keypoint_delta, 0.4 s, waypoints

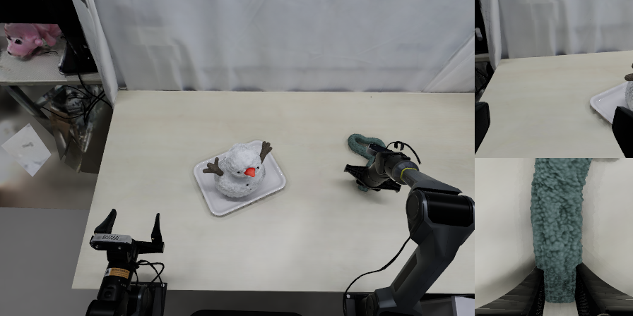R 409 940 403, 9 98 16, 90 -1 -44, 22. L -251 752 233, 4 23 97, 99 9 -6, 100. Camera 958, 0 88 47, 100 0 0

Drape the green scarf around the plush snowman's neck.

R499488498519499494480500514 L502498501506499496506499503
